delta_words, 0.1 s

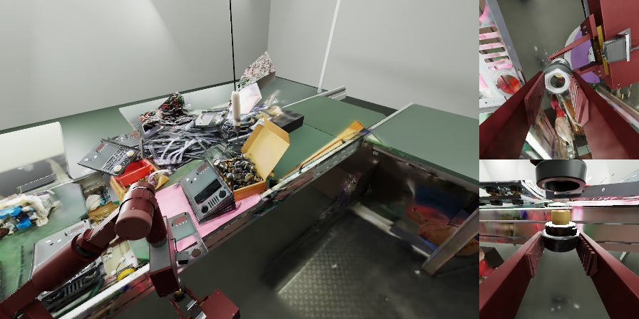R -170 664 251, -73 12 67, 67 3 74, 38. L -178 592 263, 6 99 -11, 36 -12 -93, 26. Base. Camera 638, 0 58 81, 100 0 0

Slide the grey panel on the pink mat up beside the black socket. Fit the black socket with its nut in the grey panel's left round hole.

R left 1 down 9 away 3 tipnear 2 tipright 2 close 38 L left 1 up 5 near 1 tipaway 0 close 26 B500500500
